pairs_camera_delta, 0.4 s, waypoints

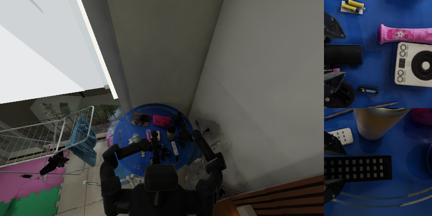R 200 332 1282, -2 43 90, 100 4 0, 45. L -63 404 1218, -4 53 85, 98 -13 13, 65. Camera 1260, 2 -65 -76

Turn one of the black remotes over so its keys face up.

R: position x=-3 y=-4 z=+1 rotation rx=-0.2 ry=+0.3 rz=-0.6 grip=-45 | L: position x=-2 y=+1 z=+2 rotation rx=+0.1 ry=-0.1 rz=+0.3 grip=+1
